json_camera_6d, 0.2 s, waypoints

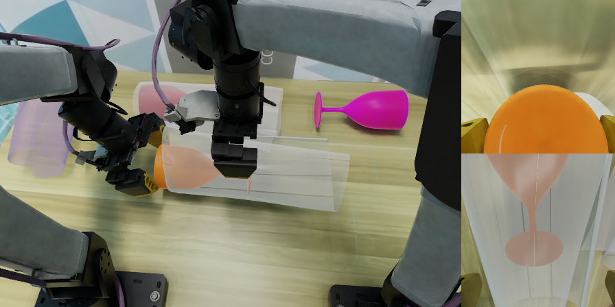R 16 -17 532, 5 56 83, 9 -83 55, 93. L -134 23 599, 50 52 69, 13 -83 54, 82. Camera 568, -4 -55 -83
{"right": {"position": [0.016, -0.017, 0.532], "rotation": [-0.995, -0.049, 0.092, 0.091, -0.828, 0.553], "gripper": 0.093}, "left": {"position": [-0.134, 0.023, 0.599], "rotation": [-0.855, 0.180, 0.486, 0.131, -0.832, 0.539], "gripper": 0.082}}

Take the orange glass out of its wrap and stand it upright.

{"right": {"position": [0.016, -0.016, 0.532], "rotation": [-0.995, -0.048, 0.090, 0.090, -0.829, 0.552], "gripper": 0.094}, "left": {"position": [-0.169, 0.016, 0.583], "rotation": [-0.904, 0.078, 0.421, 0.182, -0.820, 0.542], "gripper": 0.068}}
